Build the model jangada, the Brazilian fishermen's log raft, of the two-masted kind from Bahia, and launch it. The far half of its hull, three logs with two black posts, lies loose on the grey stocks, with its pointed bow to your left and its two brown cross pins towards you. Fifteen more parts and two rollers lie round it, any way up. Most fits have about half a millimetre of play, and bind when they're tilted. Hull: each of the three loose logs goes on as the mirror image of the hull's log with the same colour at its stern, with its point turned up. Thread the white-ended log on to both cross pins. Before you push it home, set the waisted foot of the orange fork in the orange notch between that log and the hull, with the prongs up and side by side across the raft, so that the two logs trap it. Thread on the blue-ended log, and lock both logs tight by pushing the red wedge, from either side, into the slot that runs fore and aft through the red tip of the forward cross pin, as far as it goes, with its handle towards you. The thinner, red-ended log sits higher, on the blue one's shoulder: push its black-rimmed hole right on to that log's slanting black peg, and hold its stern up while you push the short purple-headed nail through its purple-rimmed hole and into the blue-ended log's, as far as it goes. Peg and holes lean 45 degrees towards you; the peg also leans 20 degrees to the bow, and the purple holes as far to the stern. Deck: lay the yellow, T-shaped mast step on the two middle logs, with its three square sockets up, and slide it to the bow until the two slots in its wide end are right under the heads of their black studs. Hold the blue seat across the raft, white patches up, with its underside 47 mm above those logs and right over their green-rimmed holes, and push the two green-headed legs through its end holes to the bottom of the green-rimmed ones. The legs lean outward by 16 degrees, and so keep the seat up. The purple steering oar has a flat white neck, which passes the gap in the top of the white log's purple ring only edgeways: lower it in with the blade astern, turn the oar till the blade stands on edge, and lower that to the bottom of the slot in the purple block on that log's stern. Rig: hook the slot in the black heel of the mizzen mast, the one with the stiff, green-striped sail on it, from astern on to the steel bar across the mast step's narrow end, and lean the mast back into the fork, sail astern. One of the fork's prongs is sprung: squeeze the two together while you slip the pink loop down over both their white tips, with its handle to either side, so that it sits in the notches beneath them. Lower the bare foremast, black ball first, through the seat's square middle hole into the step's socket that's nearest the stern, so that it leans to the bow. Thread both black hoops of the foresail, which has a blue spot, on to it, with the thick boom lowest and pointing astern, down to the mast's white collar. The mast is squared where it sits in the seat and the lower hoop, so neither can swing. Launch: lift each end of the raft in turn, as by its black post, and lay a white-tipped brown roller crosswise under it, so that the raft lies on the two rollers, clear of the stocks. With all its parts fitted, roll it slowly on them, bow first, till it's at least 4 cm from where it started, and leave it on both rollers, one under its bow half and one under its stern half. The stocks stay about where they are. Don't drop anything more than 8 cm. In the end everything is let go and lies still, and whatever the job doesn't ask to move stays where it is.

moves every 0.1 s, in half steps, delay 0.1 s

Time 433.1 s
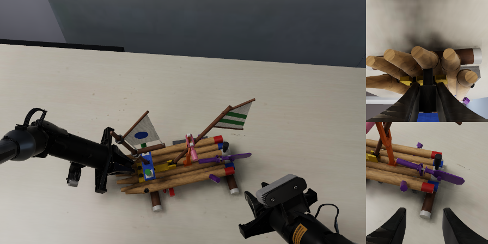C557 R536648305465556575591500542035 L465668325573569503497499600016

L504500502
L504500504
L504502504
L504502504
L502500504
L502500504
L504498504
L504498502500500496522
L504498504500500496522
L504498504500500498517
L505492512
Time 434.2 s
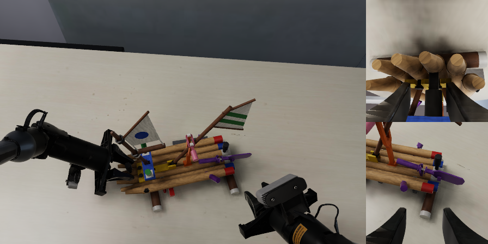C557 R536648305465556575591500542035 L465669324572569501497501600035

L505490514
L503492514
L503492512
L499486510
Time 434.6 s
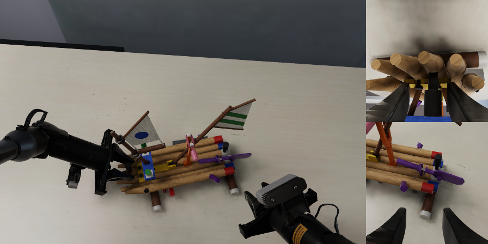C557 R536648305465556575591500542035 L465669324573569501497501600037

L495480507
L486466503
L474454501
L466442499
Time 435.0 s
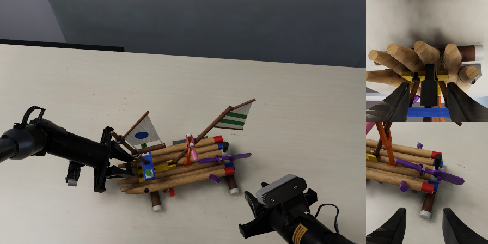C557 R536648305465556575591500542035 L465666325574568501497501600037

L462438500
L464442498
L468450497
L478466498
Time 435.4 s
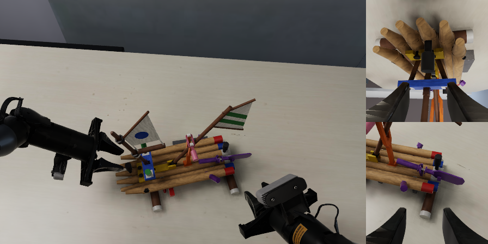C557 R536648305465556575591500542035 L460657325574567502497501600037

L484478498
L490486497
L492490497
L494492497
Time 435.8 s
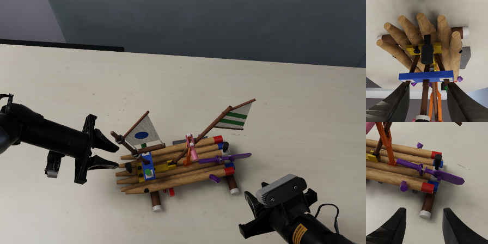C557 R536648305465556575591500542035 L458654325573568503496500600037

L494492499
L496492496
L498494498
L498496498
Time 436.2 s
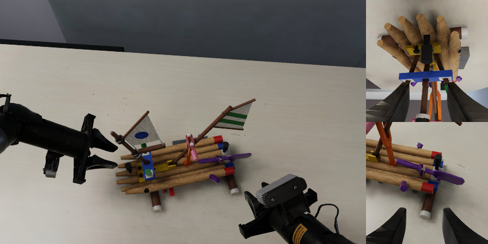C557 R536648305465556575591500542035 L457653325573569504496499600037

L500496498
L500496498
L500496498
L500496498
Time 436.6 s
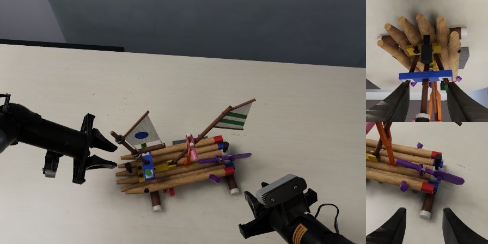C557 R536648305465556575591500542035 L457653325573569504495499600037

L500496498
L500496498
L500496498
L500496498
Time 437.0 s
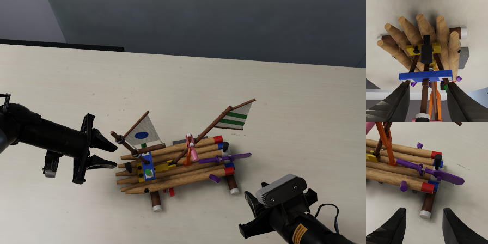C557 R536648305465556575591500542035 L457653325573569504495499600037

L500496498
L500496498
L500496498
L500496498
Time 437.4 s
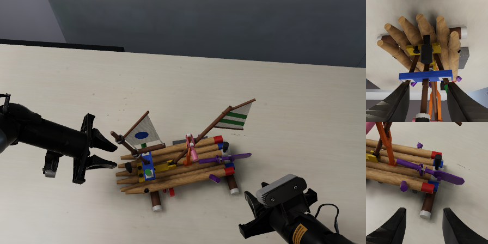C557 R536648305465556575591500542035 L457653325573569504495499600037

done
